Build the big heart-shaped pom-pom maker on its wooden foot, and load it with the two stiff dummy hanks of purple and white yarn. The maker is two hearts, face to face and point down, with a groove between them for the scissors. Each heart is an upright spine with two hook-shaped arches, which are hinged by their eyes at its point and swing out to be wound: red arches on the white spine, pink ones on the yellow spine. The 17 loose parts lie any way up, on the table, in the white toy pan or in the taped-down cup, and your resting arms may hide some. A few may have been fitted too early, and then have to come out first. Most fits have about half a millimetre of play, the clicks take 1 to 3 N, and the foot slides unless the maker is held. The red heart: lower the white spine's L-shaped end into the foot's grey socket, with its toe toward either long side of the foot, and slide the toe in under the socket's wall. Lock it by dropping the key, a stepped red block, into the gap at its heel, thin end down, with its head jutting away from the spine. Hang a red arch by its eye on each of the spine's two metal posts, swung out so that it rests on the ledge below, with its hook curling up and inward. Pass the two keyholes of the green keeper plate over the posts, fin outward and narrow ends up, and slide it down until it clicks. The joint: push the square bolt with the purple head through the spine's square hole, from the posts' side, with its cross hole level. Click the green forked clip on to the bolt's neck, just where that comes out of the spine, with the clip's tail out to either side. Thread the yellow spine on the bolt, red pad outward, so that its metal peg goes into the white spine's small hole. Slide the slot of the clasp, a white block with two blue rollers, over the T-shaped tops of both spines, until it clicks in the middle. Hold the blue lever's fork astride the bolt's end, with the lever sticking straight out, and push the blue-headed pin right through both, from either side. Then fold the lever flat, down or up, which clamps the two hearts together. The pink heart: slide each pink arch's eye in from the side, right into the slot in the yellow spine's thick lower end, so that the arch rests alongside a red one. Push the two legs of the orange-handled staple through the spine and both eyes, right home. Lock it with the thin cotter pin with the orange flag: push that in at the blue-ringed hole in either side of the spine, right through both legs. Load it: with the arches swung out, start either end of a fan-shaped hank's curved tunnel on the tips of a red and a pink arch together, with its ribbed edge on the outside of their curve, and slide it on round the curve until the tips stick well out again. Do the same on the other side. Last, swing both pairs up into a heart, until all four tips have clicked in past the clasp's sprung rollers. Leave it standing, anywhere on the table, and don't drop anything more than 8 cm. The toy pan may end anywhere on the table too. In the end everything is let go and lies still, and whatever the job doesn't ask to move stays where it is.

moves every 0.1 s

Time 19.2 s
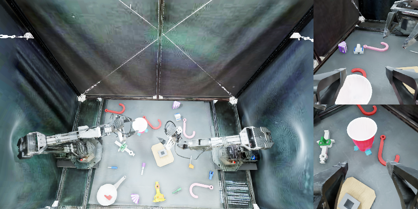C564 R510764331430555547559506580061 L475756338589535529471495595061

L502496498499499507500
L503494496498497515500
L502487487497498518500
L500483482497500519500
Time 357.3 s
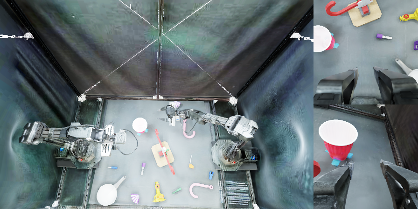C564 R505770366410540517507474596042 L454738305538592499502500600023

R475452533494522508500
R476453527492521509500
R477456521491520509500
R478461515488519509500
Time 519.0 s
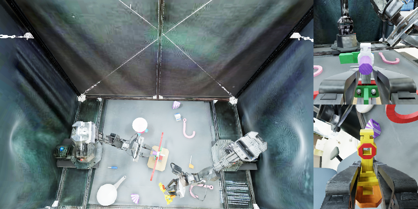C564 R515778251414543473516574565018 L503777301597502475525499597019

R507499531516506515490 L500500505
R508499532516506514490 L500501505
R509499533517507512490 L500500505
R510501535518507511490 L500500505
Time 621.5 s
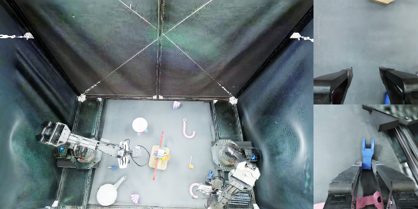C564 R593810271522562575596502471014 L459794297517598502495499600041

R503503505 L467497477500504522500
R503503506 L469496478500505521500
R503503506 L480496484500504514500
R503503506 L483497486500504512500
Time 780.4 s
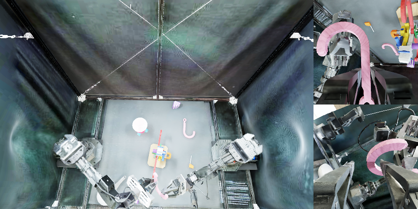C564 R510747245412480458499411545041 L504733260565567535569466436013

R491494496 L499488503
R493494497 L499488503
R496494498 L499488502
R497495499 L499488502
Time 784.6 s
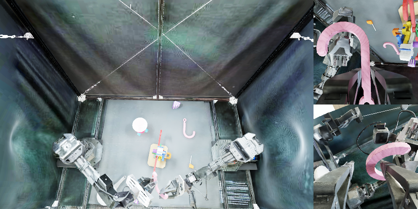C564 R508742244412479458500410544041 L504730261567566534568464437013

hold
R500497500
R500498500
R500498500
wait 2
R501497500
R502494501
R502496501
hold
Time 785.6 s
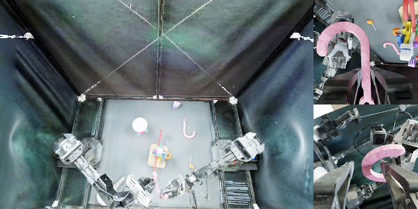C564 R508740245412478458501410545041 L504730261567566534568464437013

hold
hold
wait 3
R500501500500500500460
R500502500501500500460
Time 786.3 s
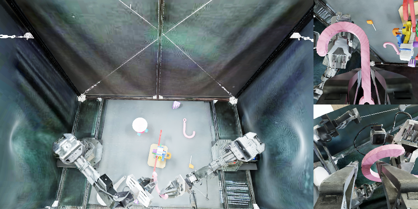C564 R508740245412478458501410544022 L504730261567566534568464437013

R500501500500500500473
R500501500500500500484
R500501500500500500485
R500501500500500500485
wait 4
L499501500500500501514
L499501500500500501512
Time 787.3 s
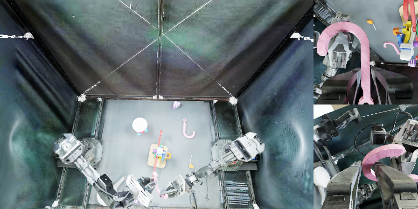C564 R508740245412478458501410544015 L504730261567566534568463437019

L500500500501500501509
R501501499500499499486
R501502498500499499486
R500502499500500499486
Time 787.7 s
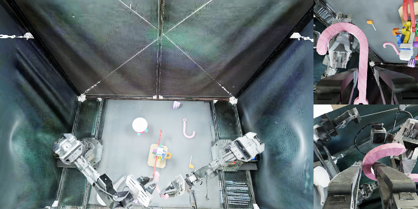C564 R508740245412478458501410544015 L504729261567567534568463437024

hold
R501502499 L500503500
L501502500
R500502499 L501501500
R501502499
hold
R501502498
hold
L490490496
R501500498 L479481491
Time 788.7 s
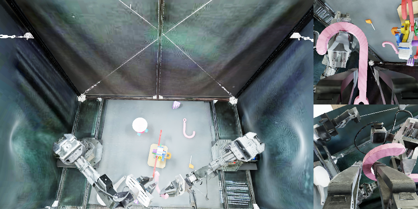C564 R508740245412478458501411545014 L503729261566567535569465437024

L480482490
R501502499 L479476487498503498530
R501501498 L477470487496504497530
R501501498 L477468488496505497518
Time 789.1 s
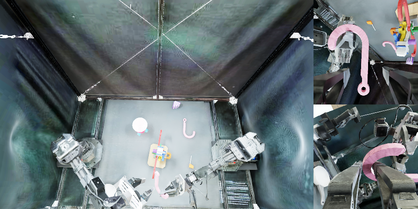C564 R508741245412478458501410545014 L496722256567566533567464435053

R501502499 L482464491492505493500
L488459496488505489500
R501501498 L493465498489504490500
R501502498 L500470505487501489500
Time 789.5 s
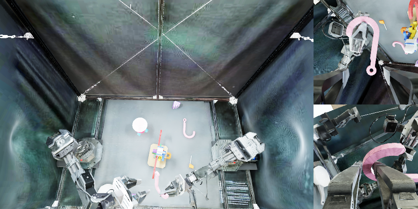C564 R508741245412478458501410545014 L493710254575562522559450437054

R501500498 L506473511485499487500
R501500498 L512474519484498484500
R501500498 L517477526484496484500
R501501498 L519481530483495484500
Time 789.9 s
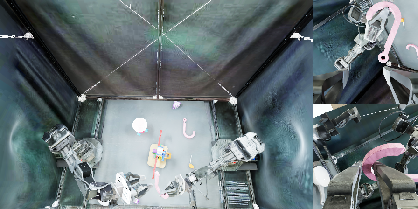C564 R508741245412478458501410545014 L497701260586550513549429450054

L519485529483496485500
L519489531483496485500
L519492531483497486500
R501500498 L517497532482498487500
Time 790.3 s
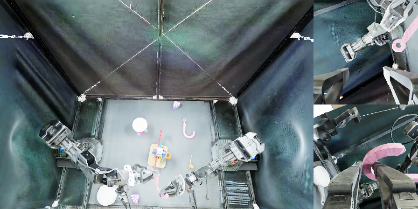C564 R508741245412478458501410545014 L504697270593536508536412469054

L516499532481499487500
R501501498 L514505532480500488500
L512510531480501489500
L508518529479503492500
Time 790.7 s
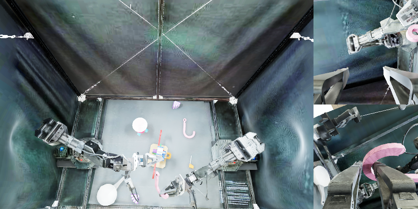C564 R508741245412479458501410544014 L510698281597522501522403492054

L505522528479504494500
R506487497500499500490 L502524523481504496500
R512474495499498499490 L499525518482504498500
R516461494498498500490 L498524514484505499500
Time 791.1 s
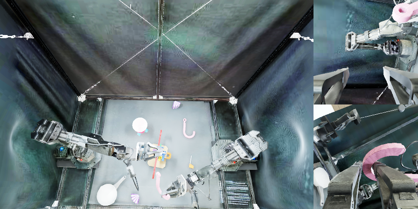C564 R509737244412479457500410544014 L511705288598516494517402510054

R512472496 L498517509489503500500
R509474499492501497490 L496522511485503501500
R508472502485503493490 L494531511481503501500
R505477501488503495490 L496524511485502500500
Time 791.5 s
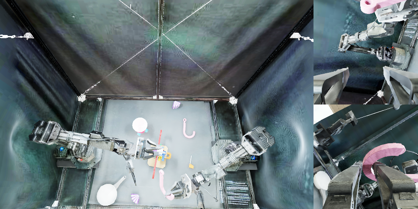C564 R514728244410480460495415553014 L509713292598514486517405526054

R502485499493501498490 L498513508492502502500
R498491502491503496490 L495516506489504503500
R498491502492502497490 L495517505490505504500
R499491502488503495490 L492526510488506505500
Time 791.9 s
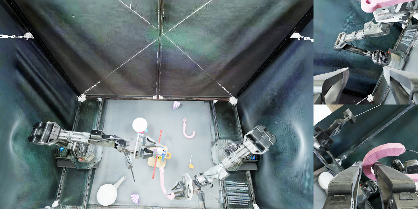C564 R514727245408482465492420560014 L508716294597513481519410539054

R497495503484505493490 L488534511485506505500
R495498503481506491490 L486537510480506505500
R494504502480507490490 L485535509477505506500
R492512502480507489490 L484534507476505506500
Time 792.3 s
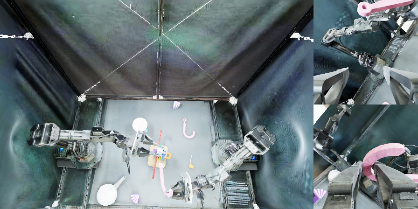C564 R513728247404487475489436576014 L504728297595513471527421555054

R490519501481508489490 L484533507475504506500
R489522502482509489490 L484532506475504506500
R490527501483510488490 L484531506475503506500
R490531501484510488490 L485531506475502507500
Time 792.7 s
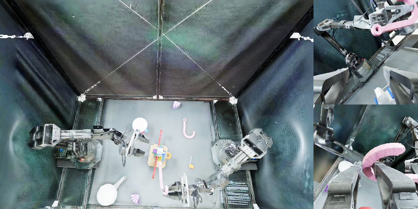C564 R510738248401498488491455589014 L498736298592508463534440572054

R490535500485511489490 L486528506476501506500
R491538501486511490490 L487526506476501505500
R493527499490508493490 L491520506482500504500
R493528500492508494490 L492518506484499504500
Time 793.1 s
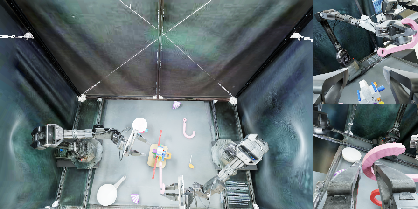C564 R508751250400510500497468595014 L494743299591503460538459583054

R493531500491508494490 L492519506483498504500
R493533500491509494490 L492519507482498504500
R492535500493508494490 L494520509482497503500
R492537500494508495490 L495522510483496503500
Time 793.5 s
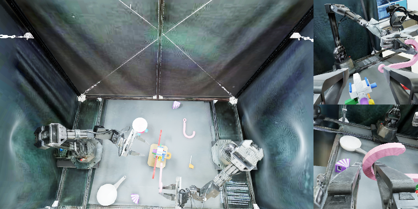C564 R506764251402518510506477597014 L492747300592498460538476589054

R492538501494508496490 L496523511483495503500
R493524500496505498490 L497517509488496503500
R493524500497504499490 L499522510490494504500
R491528499497504499490 L502531512489491505500
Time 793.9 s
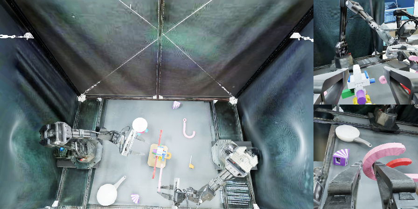C564 R505776252404523516512481597014 L492753303594495466533490594054

R489533502498505499490 L503536512488490505500
R491523501498503499490 L501527507491493504500
R492511506 L501526504495495504500
R493503510 L501526503499495505500
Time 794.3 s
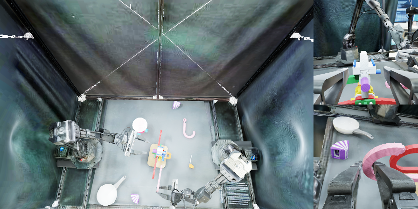C564 R503784252405525518514483597014 L494761306597496474526498597054

R494501512 L501526501499495505500
R496503511 L500523500499496505500
R497502509 L499520500499496504500
R498502507 L499517501500497503500
